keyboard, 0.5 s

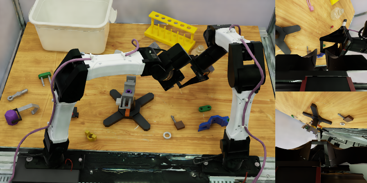R 150 1041 936, -68 72 -14, 54 36 -76, 56. L 132 1020 912, 22 72 66, 78 -53 33, 30. Camera 1199, 0 77 64, 100 0 0

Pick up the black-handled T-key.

R> r1 x41 L> d8 f11 w9 i1
